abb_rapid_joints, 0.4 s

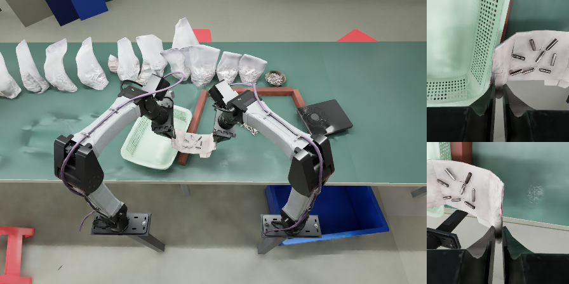R joints 39 98 90 -59 -4 46, 271 -41 164, 25 29 -92, -7 -95 -31, 8. L joints -25 95 84 -60 9 -26, 292 125 153, 22 -28 -93, -5 -96 28, 8. Camera -189 -48 943, 50 2 -87, 2 -100 -2
T_ROB_R: MoveAbsJ [39.2,98.5,89.7,-58.7,-3.6,46.1], vmax, fine, tool0;
T_ROB_R: g_MoveTo 8.4;
T_ROB_L: MoveAbsJ [-25.3,95.5,83.8,-59.6,9.2,-25.6], vmax, fine, tool0;
T_ROB_L: g_MoveTo 8.4;

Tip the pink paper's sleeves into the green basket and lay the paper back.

T_ROB_R: MoveAbsJ [45.6,110.1,103.5,-62.0,2.1,57.1], vmax, fine, tool0;
T_ROB_R: g_MoveTo 0.0;
T_ROB_L: MoveAbsJ [-13.4,97.7,88.6,-65.6,15.2,-8.2], vmax, fine, tool0;
T_ROB_L: g_MoveTo 0.0;
